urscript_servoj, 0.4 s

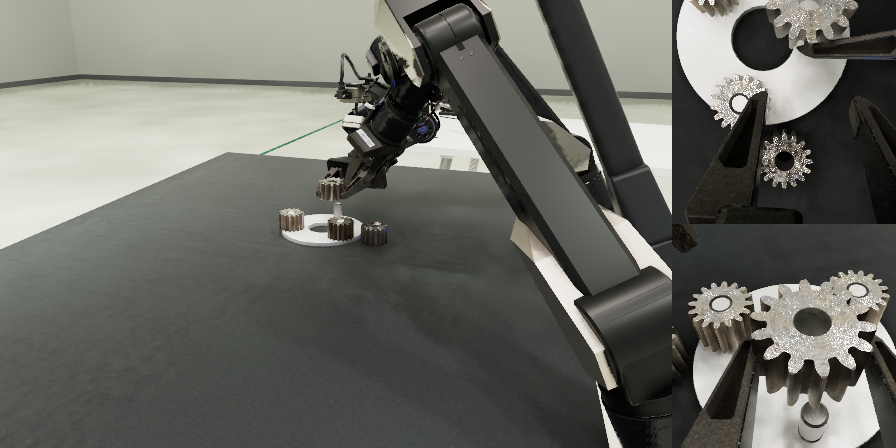R joints 9 103 -39 -62 56 -31, 382 -118 61, 28 93 -24, 96 -29 -1, 50. L joints -69 121 -107 24 43 -16, 330 -89 106, 55 -26 -80, -44 -90 -1, 45. Camera 99 760 332, 29 -90 -34, -95 -30 0
servoj([0.1523, 1.8024, -0.6797, -1.0778, 0.9777, -0.5435]) # right
rq_move(128) # right
servoj([-1.2091, 2.1047, -1.8761, 0.4122, 0.7465, -0.2819]) # left
rq_move(141) # left

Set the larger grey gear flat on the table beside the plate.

servoj([0.1917, 1.8102, -0.6444, -1.1708, 0.9224, -0.5049]) # right
rq_move(234) # right
servoj([-1.1731, 2.1872, -2.0682, 0.4822, 0.7553, -0.2988]) # left
rq_move(87) # left
